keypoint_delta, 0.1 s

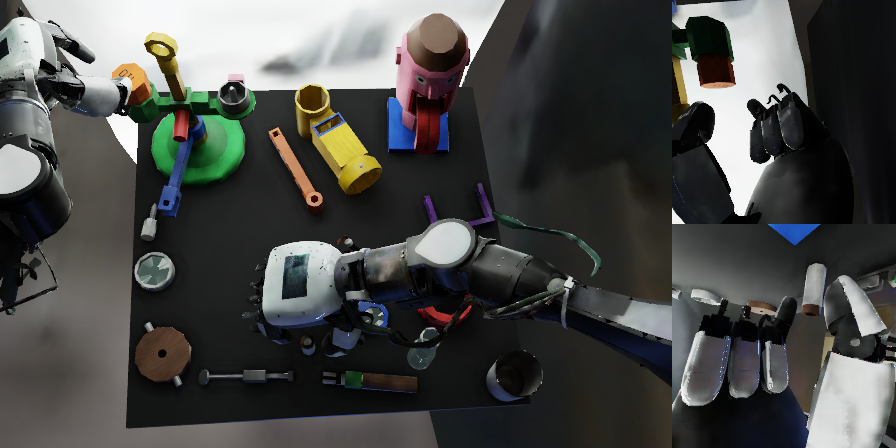R -32 822 180, -15 71 -69, 98 0 -21, 36, tips 42 97 62, 44 36 68, 24 70 -1, 38 69 -17, 50 68 -32. L -259 650 445, 60 52 61, -72 1 70, 42, tips 22 -101 77, 22 -32 79, 20 -72 15, 37 -71 4, 53 -69 -8. Camera 854, 0 93 37, 100 0 0

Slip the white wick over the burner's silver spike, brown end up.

R499503496535500492464500508t501493498i500507498 L500500500495500505505500495t500500500i500499500
